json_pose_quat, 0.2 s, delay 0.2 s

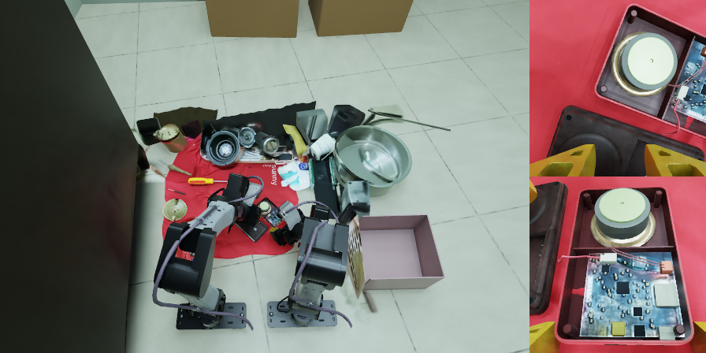R 289 -87 18, 59 56 -59, 68 -73 -1, 69. L 311 17 51, 34 -28 -90, -42 -90 12, 26. Camera -152 -36 997, 54 0 -84, -2 -100 -2
{"right": {"position": [0.289, -0.087, 0.018], "rotation": [0.171, -0.830, -0.323, -0.421], "gripper": 0.069}, "left": {"position": [0.311, 0.017, 0.051], "rotation": [0.107, 0.953, -0.199, 0.201], "gripper": 0.026}}

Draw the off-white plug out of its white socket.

{"right": {"gripper": 0.060}, "left": {"position": [0.305, -0.004, 0.054], "rotation": [0.107, 0.887, -0.376, 0.246], "gripper": 0.014}}
